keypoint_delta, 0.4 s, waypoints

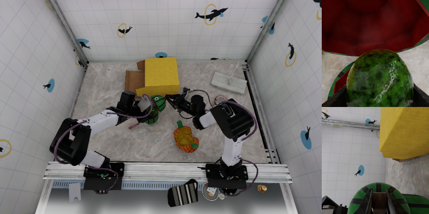R 12 807 528, -82 8 57, 13 99 5, 15. L -84 849 463, 67 66 35, 47 -1 -88, 54. Camera 946, -3 87 50, 100 3 0

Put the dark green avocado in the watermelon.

R498501499501515499497486497 L498508502492506510493507496
